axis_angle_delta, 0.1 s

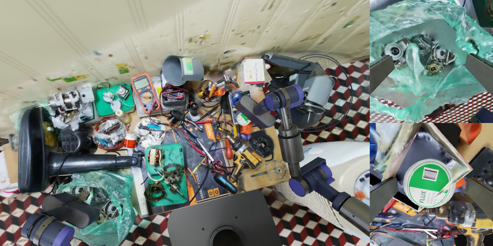R 546 -246 110, 1 1 -100, -86 -51 -1, 85. L 419 467 235, -1 -4 -100, -68 -73 4, 90. Camera 461 77 1141, 14 -5 -99, -31 -95 0

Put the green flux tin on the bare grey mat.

right position: 0.0 0.0 -0.8; rotation: 0.65 0.49 0.58 0.2; gripper: 8.5
left position: 0.0 0.0 0.0; rotation: -0.93 0.23 -0.27 0.1; gripper: 8.9
